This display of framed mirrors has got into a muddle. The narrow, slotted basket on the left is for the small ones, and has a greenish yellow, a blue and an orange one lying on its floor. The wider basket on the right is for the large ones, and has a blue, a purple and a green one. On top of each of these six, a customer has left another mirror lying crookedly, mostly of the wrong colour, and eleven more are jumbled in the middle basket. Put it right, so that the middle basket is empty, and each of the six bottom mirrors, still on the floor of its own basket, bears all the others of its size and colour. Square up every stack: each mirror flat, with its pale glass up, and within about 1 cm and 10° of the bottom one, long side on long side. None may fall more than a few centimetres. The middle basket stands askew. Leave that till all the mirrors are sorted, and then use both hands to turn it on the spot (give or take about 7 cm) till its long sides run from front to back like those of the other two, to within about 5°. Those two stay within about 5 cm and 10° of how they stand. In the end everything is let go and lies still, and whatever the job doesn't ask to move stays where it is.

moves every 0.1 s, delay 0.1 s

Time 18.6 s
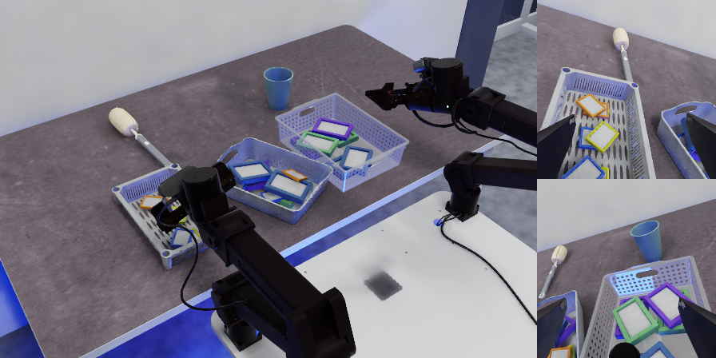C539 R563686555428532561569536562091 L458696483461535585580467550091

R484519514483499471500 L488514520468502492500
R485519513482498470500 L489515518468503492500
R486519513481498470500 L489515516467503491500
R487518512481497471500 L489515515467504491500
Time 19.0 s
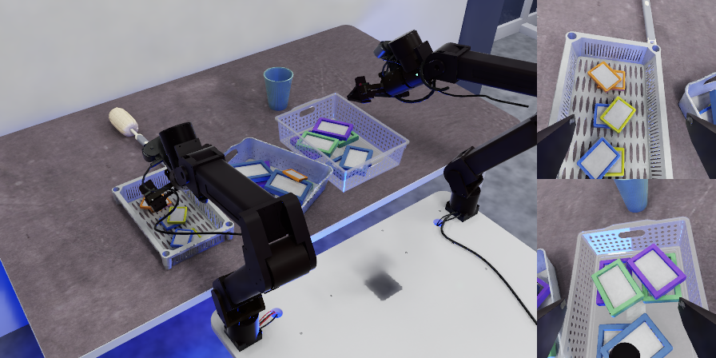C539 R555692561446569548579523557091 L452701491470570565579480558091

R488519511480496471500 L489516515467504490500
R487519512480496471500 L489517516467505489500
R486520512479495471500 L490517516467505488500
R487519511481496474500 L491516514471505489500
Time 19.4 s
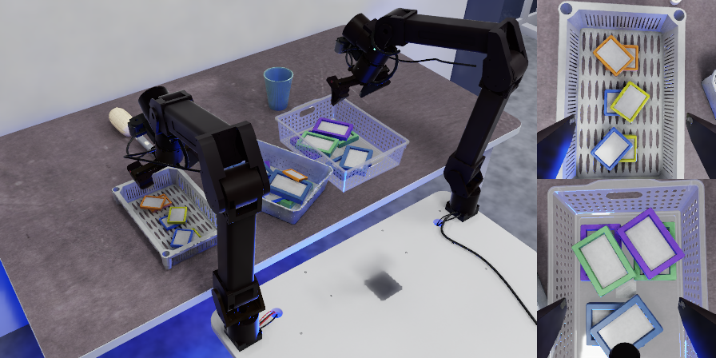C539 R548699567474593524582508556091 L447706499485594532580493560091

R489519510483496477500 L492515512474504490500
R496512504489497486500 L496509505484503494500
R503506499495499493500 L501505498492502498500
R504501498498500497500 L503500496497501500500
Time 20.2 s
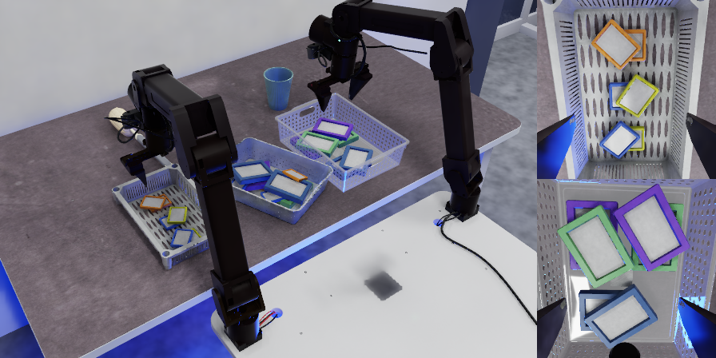C539 R544704570496600506581500559091 L444711504496600506582500557091

hold
hold
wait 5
R498511498501494500500 L502511500498508499490
R495522496501489501500 L504522499497515499490
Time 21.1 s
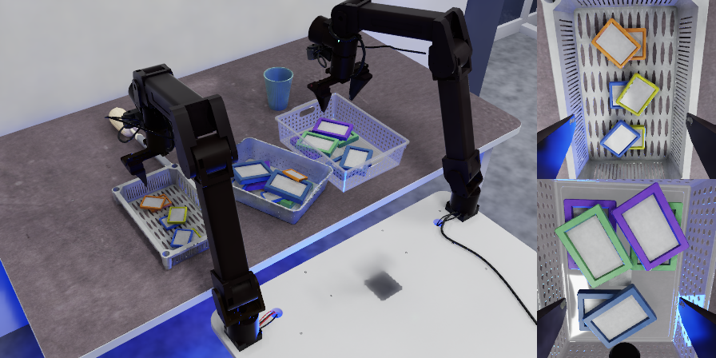C539 R544705570497600505581499559091 L444711503496600505583500556089

R491534495501479503494 L506532498496524499479
R487539495502473505494 L506533499497529499484
R485540495503470505494 L506534500497531499480
R484538495503471506500 L506534501497532498488
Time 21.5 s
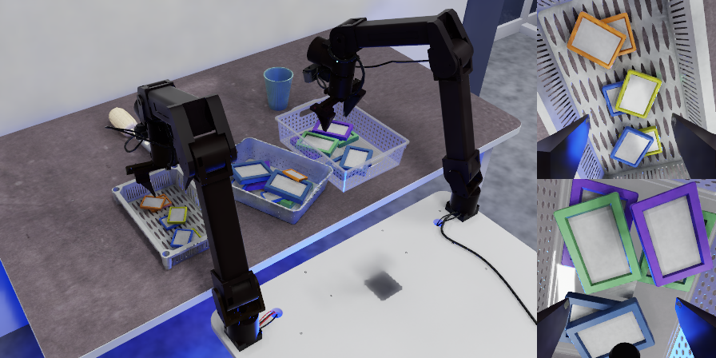C539 R543719568495600505563499577086 L446722502498600501595501530064

R485534497502479505500 L505533501498525498494
R487530498501486504500 L504530500500518499500
R490521499501493503500 L503523501501509499500
R493515499500497503500 L502518502501504499500
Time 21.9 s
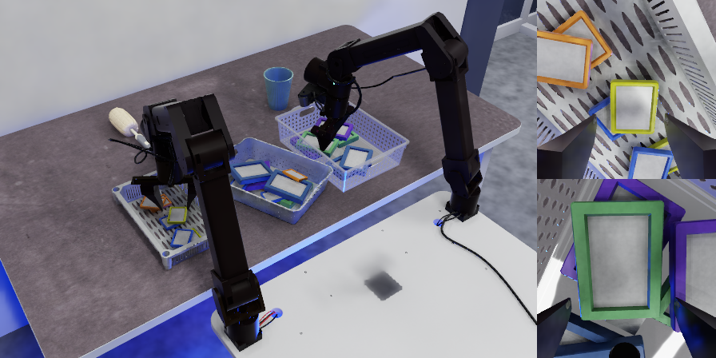C539 R540731567491599506544499590084 L448733501500600498600500503056

R494509499500499502492 L501512502501501499489
R496506499499499502492 L502508500500500499489
R497503498499499502480 L502504500500500499479
R497502498499499501484 L502503500500500499484
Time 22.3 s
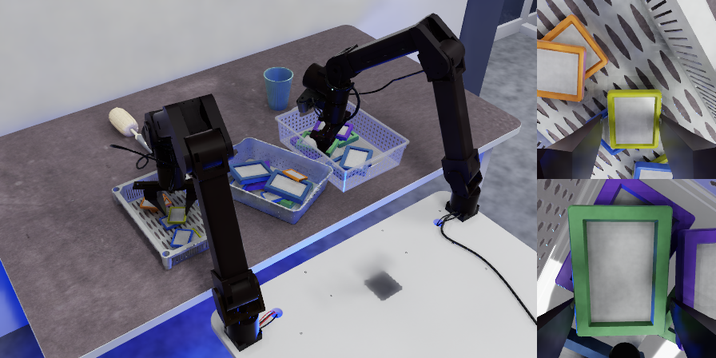C539 R539735567490599506543499590073 L448737502499600499600501501043

R497501498499499501491 L502502500500500499491
R498501498499499501495 L502503500500500499492
R498501498499499501495 L502502500500500499492
R498501498499499501495 L502502500
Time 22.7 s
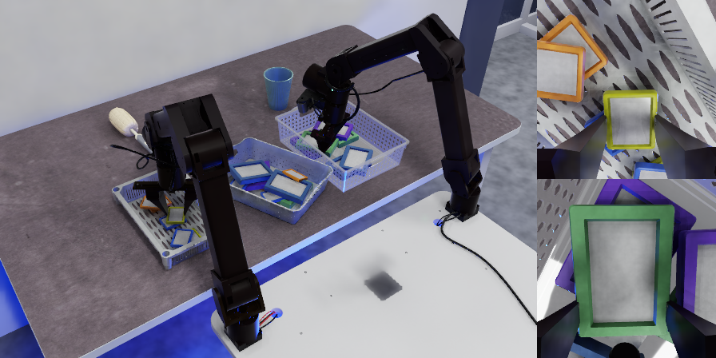C539 R539735567490599506542499591066 L448737502499600499600501501038

R499494498499500501505 L500495499
R500486498 L499488498
R509476500 L492479493
R516470503 L484472489
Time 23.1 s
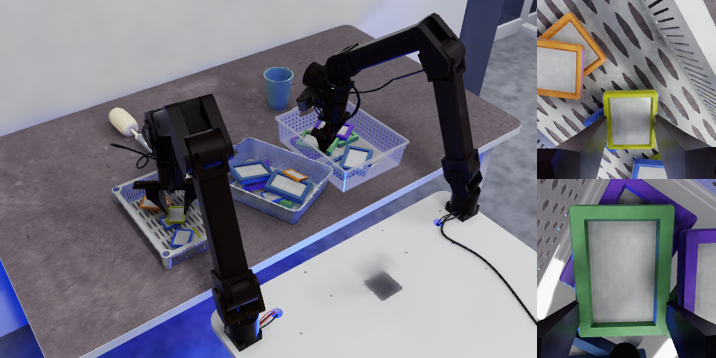C539 R539732567490599505542500591066 L448735501500600498600500501038

R530469507 L474467482
R539471509 L470466476
R550472511 L461471469
R556473512 L455477464
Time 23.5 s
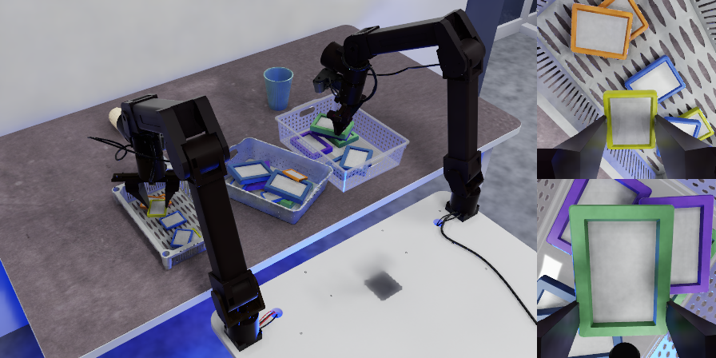C539 R550721571489599506543500590066 L437725495500600499600500502038

R561478513 L453489463
R563484513 L454497465
R563494512 L465503473
R563500512499497500500 L473504479
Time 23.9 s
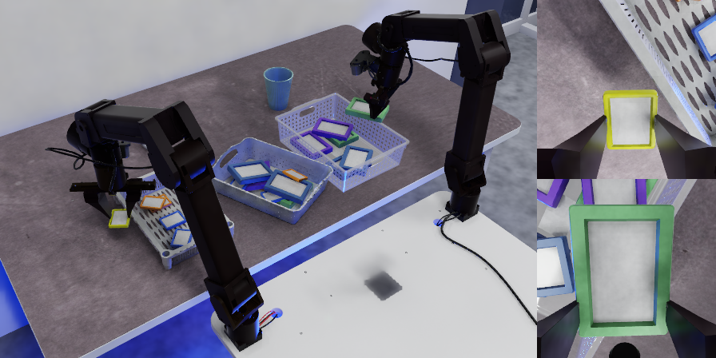C539 R574714577489599506545499590066 L420722482501600499600499503038

R559504512500497501500 L486501490
R555505512500497501500 L494499496
R541504510500496501500 L499497500
R530503508500497501500 L499497501
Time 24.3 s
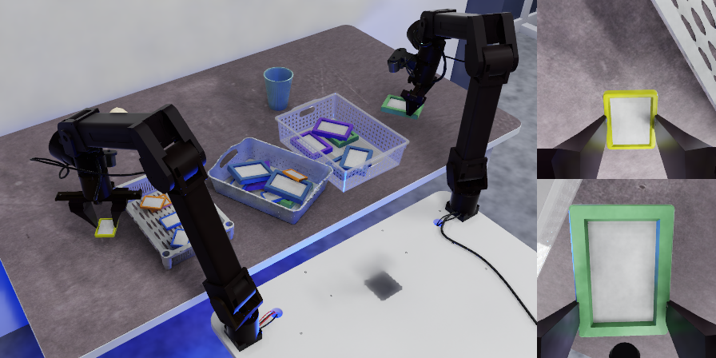C539 R597716582490599505544500590066 L415723478501600499600499501038

R513500504501497502500 L499497500
R503498501 L500498500
R497498500
R498498499
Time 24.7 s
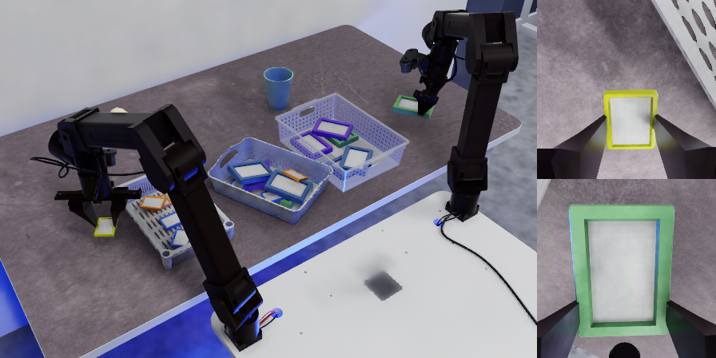C539 R603717584490599505542500591066 L415723478501600499600499501038

R498498499
R498498499
R499498499
hold
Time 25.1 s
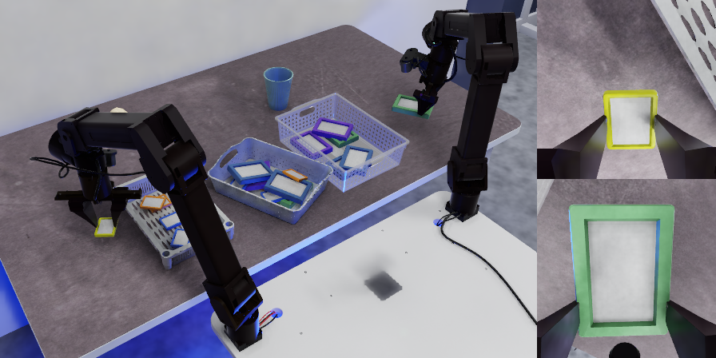C539 R603716584489599505542500591066 L415723478501600499600499501038

hold
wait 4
R498511501 L500513500
R497522501499500499500 L500526501501500501490
R495534503 L500535501
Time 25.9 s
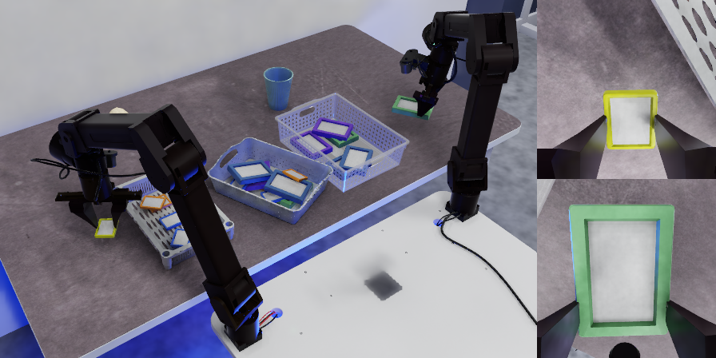C539 R602718583488599504541501591066 L415725478501600499600499501038

R495539505501500498500 L498537502
R496536506502501497500 L498531502
R497531507502501497500 L499524502
R499522506 L499514501500500501514
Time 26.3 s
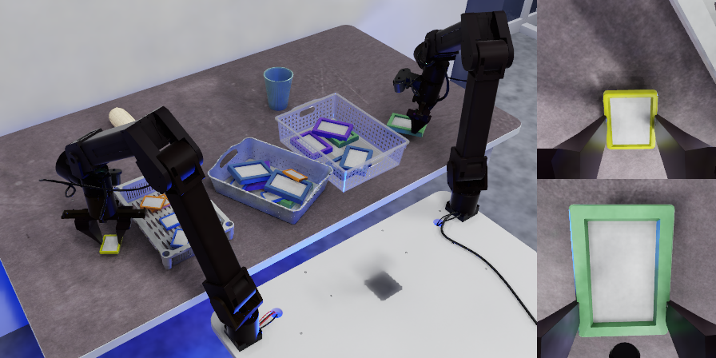C539 R600732584490599503541501591066 L415736478500600500600500501038

R500517504 L500508501500500501513
R500509503501501499515 L500498500499500500509
R501505502501500499515 L501490500
R502495501501500499510 L503480504
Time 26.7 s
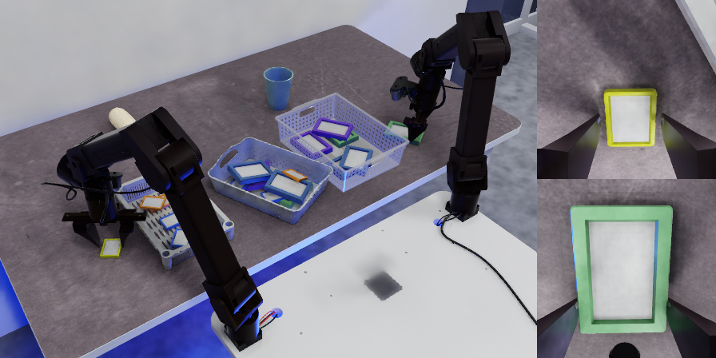C539 R600737585490599504541500591074 L415737478499600500600501501050

R502487500 L507473508499501500500
R500475497500503499500 L512469517499503500510
R497469493499505499500 L516469523499504499510
R487467485496516498500 L523474534498506499516
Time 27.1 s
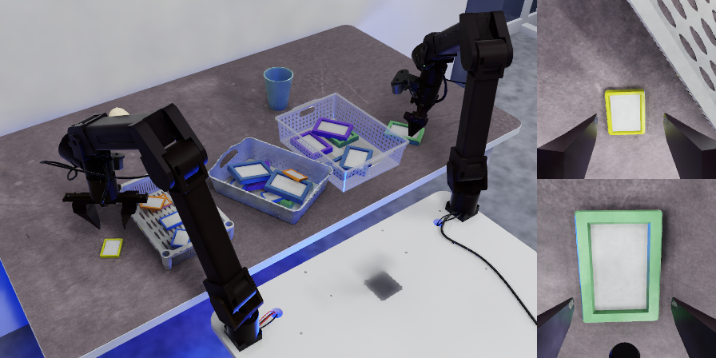C539 R599730585490599506542499591080 L417726483499600501600501497057

R478468479495526498500 L528479542498507498511
R473473476494534498500 L530494546498506498511
R473478477495537498500 L529504544498505498506
R472484479495538497500 L522510534498503498500
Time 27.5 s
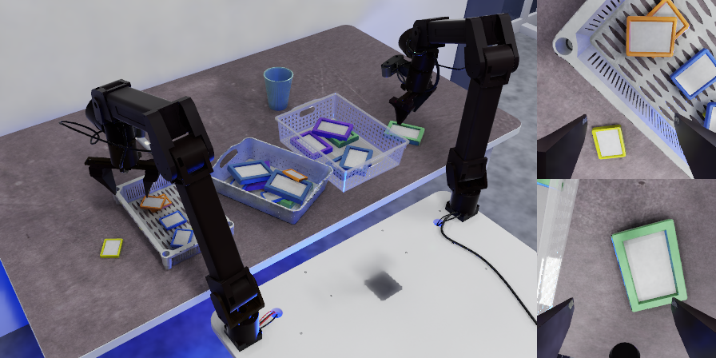C539 R590719578491600504567503575080 L426719500499600501599501487073

R473486480496539497500 L516510525
R472490480497539496500 L507507511
R472493480497539496500 L502505504
R471499480498539496505 L500504500
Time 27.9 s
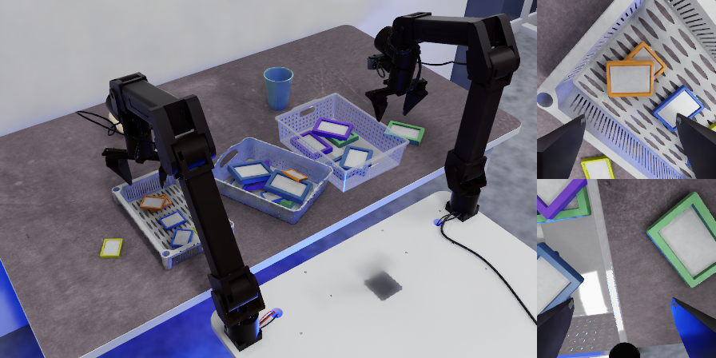C539 R577713569494600501592505539080 L432721509500600500599500485075

R470502480498539496505 L500504500
R467505479499539495500 L500504500
R466506479500539495500 L500504499
R471507483501532495500 L500503500
